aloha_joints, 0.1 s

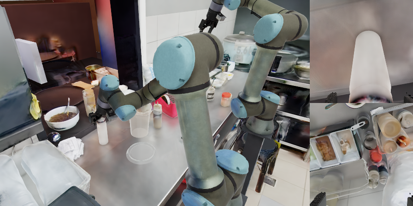R joints 52 -97 82 -96 -83 -18, 506 -493 487, 36 -11 -93, 30 95 0, 87. L joints 82 -72 113 -161 -93 5, 657 345 145, 49 -11 -86, 21 98 0, 73. Camera -100 873 732, 53 -70 -48, -80 -61 0
[1.440, -1.263, 1.971, -2.817, -1.625, 0.079, 0.84, 0.915, -1.697, 1.437, -1.680, -1.450, -0.316, 1.00]

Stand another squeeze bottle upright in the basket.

[1.440, -1.251, 1.971, -2.828, -1.625, 0.079, 0.84, 0.915, -1.697, 1.437, -1.680, -1.450, -0.316, 1.00]
